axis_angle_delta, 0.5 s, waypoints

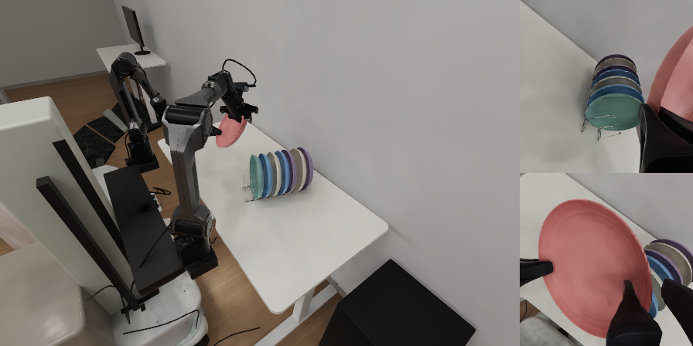R 352 -14 360, 51 26 -82, 61 -79 13, 37. L 300 132 248, 76 -59 -28, -12 -54 83, 5. Camera -91 -764 805, 44 64 -64, 83 -56 0

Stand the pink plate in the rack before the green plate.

right position: 0.0 0.0 -0.4; rotation: 0.84 0.50 0.21 0.6; gripper: 3.6
left rotation: 0.77 -0.57 -0.29 0.1; gripper: 0.0
